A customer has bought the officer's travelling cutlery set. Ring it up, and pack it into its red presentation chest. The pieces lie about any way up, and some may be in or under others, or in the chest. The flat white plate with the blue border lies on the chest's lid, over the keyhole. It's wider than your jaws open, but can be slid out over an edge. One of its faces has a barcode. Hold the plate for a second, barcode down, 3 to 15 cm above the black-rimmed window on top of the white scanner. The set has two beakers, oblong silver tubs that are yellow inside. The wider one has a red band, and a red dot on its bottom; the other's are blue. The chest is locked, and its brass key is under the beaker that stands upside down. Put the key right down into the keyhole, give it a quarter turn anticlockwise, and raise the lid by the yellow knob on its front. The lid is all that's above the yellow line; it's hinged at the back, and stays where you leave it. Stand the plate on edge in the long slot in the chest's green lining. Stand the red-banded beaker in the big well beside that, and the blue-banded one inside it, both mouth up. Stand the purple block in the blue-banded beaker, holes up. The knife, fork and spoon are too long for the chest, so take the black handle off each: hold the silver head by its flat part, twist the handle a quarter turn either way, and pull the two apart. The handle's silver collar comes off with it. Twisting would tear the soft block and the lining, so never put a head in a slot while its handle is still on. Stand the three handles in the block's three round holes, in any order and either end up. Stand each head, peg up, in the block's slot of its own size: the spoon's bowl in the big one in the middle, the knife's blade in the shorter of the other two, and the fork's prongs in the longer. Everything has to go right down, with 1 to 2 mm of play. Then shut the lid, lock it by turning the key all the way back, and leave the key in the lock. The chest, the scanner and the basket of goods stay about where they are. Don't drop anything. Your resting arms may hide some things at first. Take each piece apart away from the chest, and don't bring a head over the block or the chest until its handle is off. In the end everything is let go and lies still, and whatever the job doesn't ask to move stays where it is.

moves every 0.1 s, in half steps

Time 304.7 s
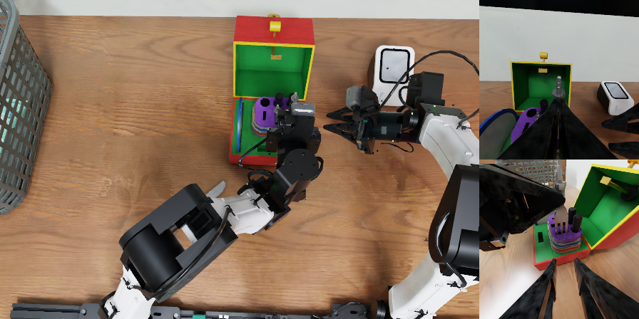C570 R548694344414542527530501595026 L531682352509506599600497492005

L498550499495498509496
L500554500495498509496
L500556500495500509496
L501554498495498509496
L503552499497498508496
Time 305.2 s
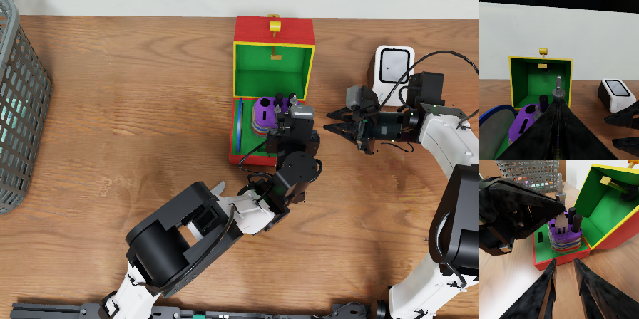C570 R548694344414542527530501595026 L531686352508506599600498492005

L503548499497498508496
L501550498495498509496
L501546498495500509496
L499546497496500507496
L498550499496498507496
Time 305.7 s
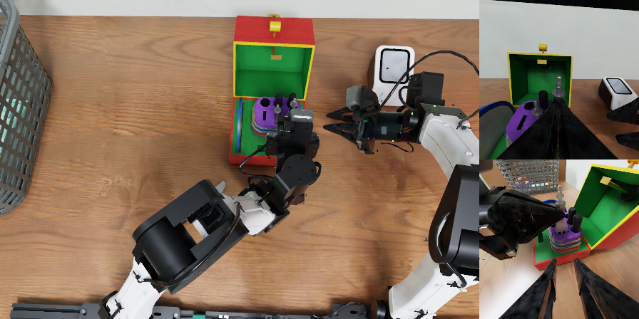C570 R548694344414542527530501595026 L531688352508505600600498492005

L497554501495498509496
L495554503495498509496
L496550501496498507496
L496548501496498507496
L496548501496498507496
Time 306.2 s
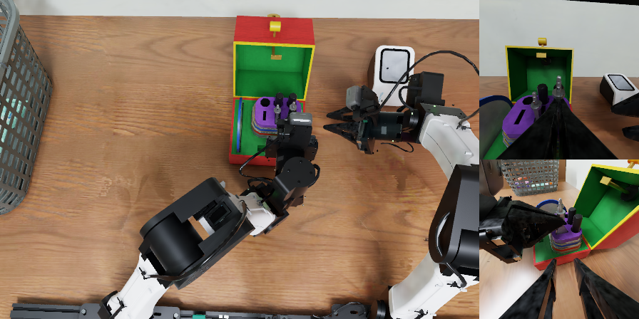C570 R548694344414542527530501595026 L531692352508506599600498492005

L497548501496498507496
L497550501496498507496
L497544501497498508496
L499532504498498506496
L503522505499498504496
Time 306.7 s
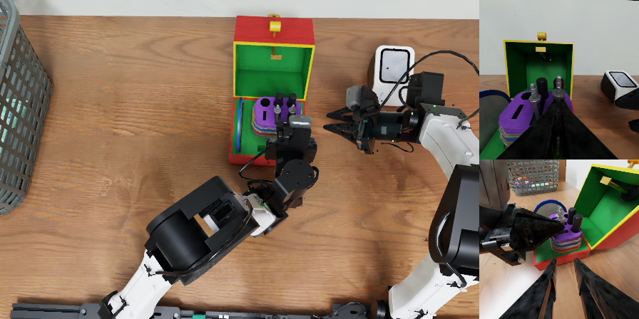C570 R548694344414542527530501595026 L531695352508506599600499492005

L503518505
L503518505
L503518505
L503518505
L503518505
L503514505
L501514504
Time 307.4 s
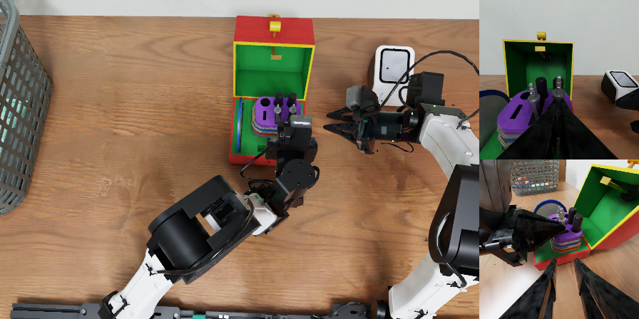C570 R548694344414542527530501595026 L531695353508506600600499492005

L499514502
L500514500
L500514500
L500514500
L500514500
L500512500
L500512500
L500500500500500500496
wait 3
L500502500500500500514
L500500500500500500513
L500500500500500500509
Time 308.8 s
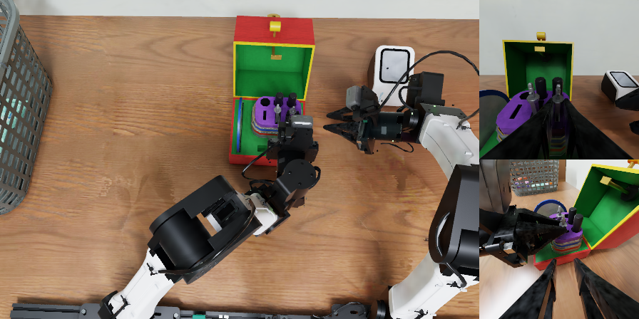C570 R548694344414542527530501595026 L531695353507505600600499493017

hold
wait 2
L496490475
L493480451
L458488418482508509506
L426490401470516515506
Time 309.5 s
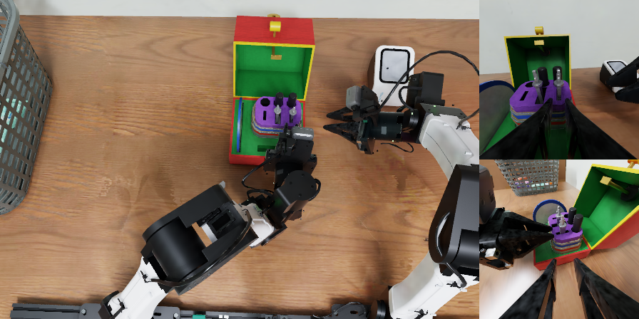C570 R548694344414542527530501595026 L528698344510515598599509489020

L395492406460522512510
L394490414456528504507
L394496418453530503510
L398502420451532502507
L405510418451534502508
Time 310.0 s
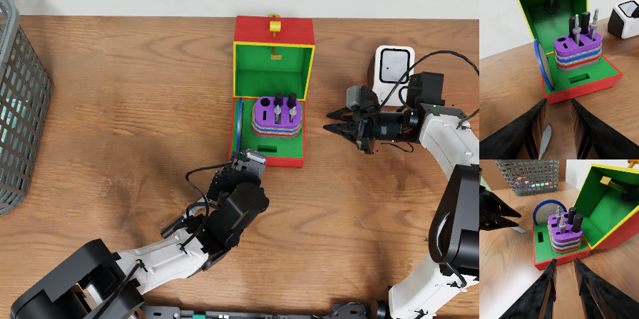C570 R548694344414542527530501595026 L502703324517553583593519469036

L410516415450536504505
L413520412449540508500
L414522410450542511500
L415522408450546511500
L413526406449548513500
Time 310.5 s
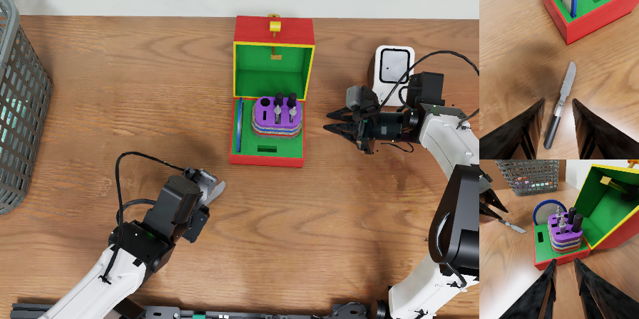C570 R548694344414542527530501595026 L476710305517586549585513448039

L422520413454550510500
L431508428462550506500
L453492457476544502500
L465490473487540502500
L486490491498530499500
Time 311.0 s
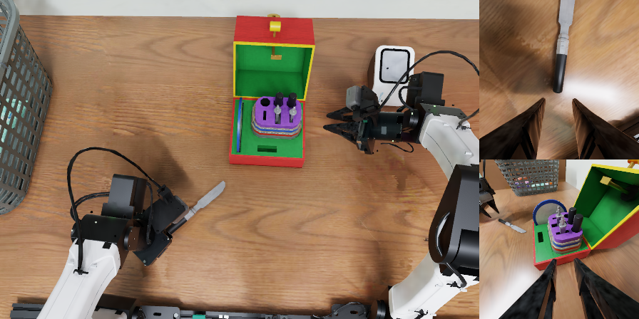C570 R548694344414542527530501595026 L460715289515598515572500431039

L497490501505520497500
L506486508508512494500
L506488508506506494500
L504488508506502494500
L504488508506500496500
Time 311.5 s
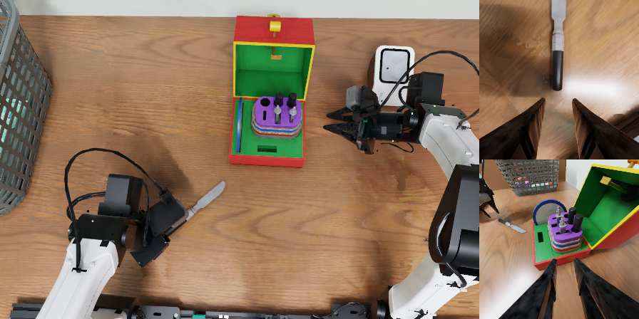C570 R548694344414542527530501595026 L459715289516598514567500426039

L504488508506500496500
L504488508506500496500
L504488508506500496500
L504488508506500496500
L504488508506500496500
L504488508506500496500
L504488508506500496500
L504488506504498495500
L504488508504498495500
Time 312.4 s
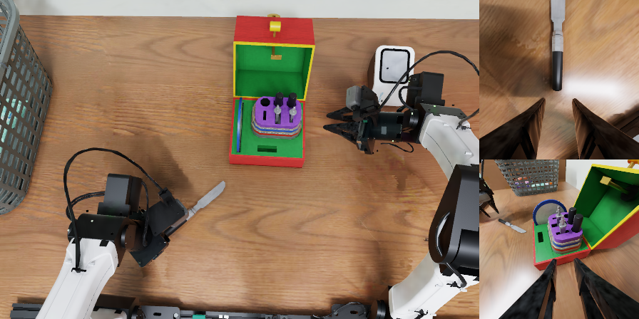C570 R548694344414542527530501595026 L460715289517597514567499425039

L504490508505498497500
L503492505
L503492505
L503492505
L503492505
L503492505
L503492505
L501492504
L500492506
L503492505
L509514497501500496500
L516536489497502497500
L514538484495502496500
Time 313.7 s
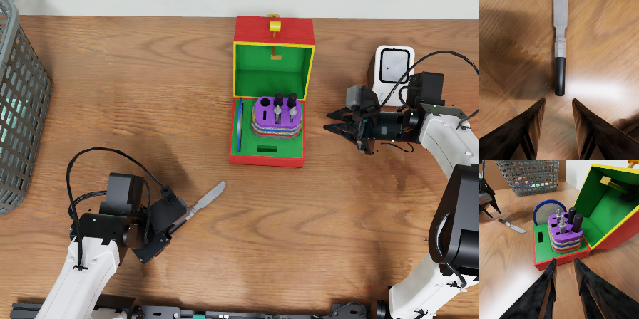C570 R548694344414542527530501595026 L461717290518597516566500425039

L512544477491498497500
L509542491
L509546491496496499500
L507544485494496500500
L506534483494496500500
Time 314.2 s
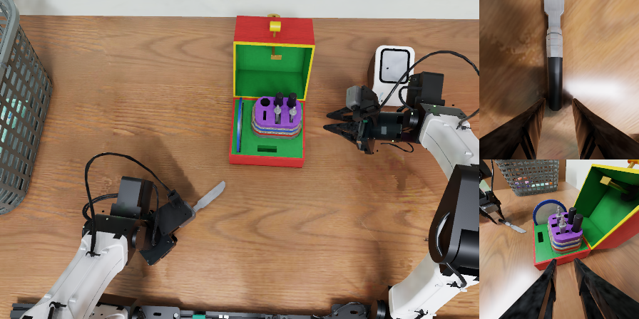C570 R548694344414542527530501595026 L462724291518597514565499424039

L503510499500494500500
L501496515505494497500
L502496513505496497500
L501496511
L502496507
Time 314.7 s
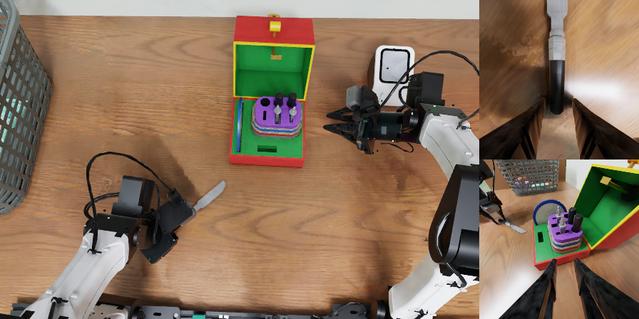C570 R548694344414542527530501595026 L462724292518597515566499425039

L504496508
L504496508
L502496507
L502496507
L502496507
L502496507
L502496507
L502496507
L502496507
L503496505
L503496503
L503496503
L503496503
L501496503
L501496503
L503496503
L503496503
L503496503
L501496503
L501496503
L503496503
L503496503
L501496503503498499461
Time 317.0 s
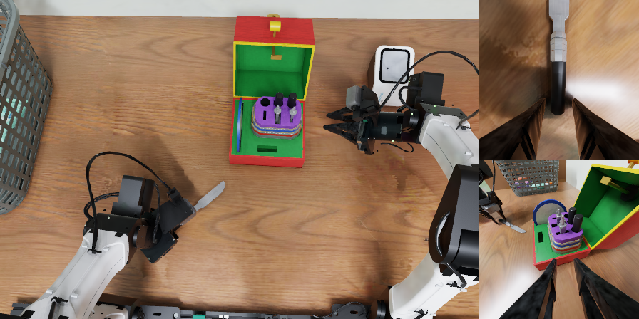C570 R548694344414542527530501595026 L462724292518597516566500425027

L501496503503498499461
L501496503503500499484
L501496503503500499484
L501496503503500499484
R483494482492498497500 L503470503
R467488461485494493500 L503444505504502501490
R439478429475488485509 L514418515521524511490
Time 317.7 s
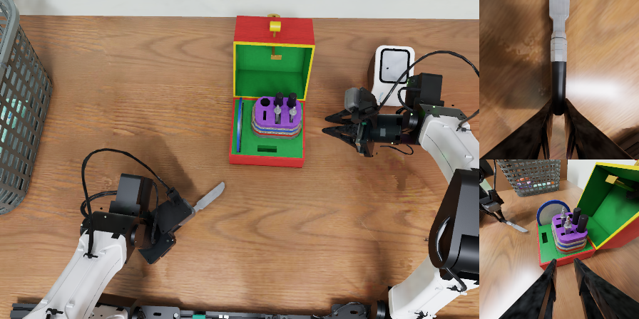C570 R546693341414544523529506596028 L463719291518597515566500425016

R416474411470482477509 L521406524541548522490
R407474399467480474511 L527402522553570537490
R410478398465482471507 L525402521560582548490
R414480397462484468506 L522400522566588554490
R414480397460484468500 L518398523569588557490
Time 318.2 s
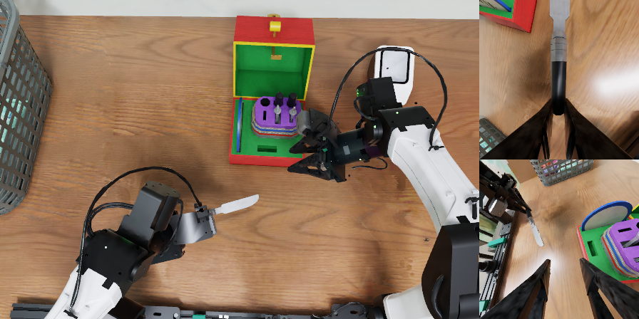C570 R525686317419559495514527595042 L472699294516589542520539410016

R414474404462484468500 L518394523571588560490
R413464412466486470500 L518394523572588562490
R417460420472488472500 L516398522568584561490
R422460423473490472500 L516400520567580558490
R439466444478494478500 L515416520557568551490
